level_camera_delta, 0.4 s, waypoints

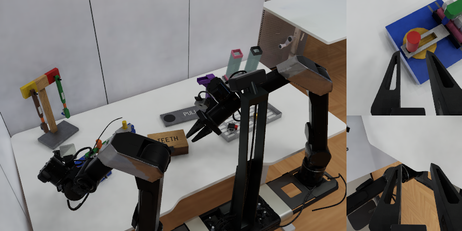R 51 792 828, -74 61 -27, 56 79 24, 33. L -319 828 711, -29 56 77, 94 1 35, 31. Camera 922, -1 65 76, 100 1 0

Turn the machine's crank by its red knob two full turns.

R500500500500500500501 L493527526500500499499
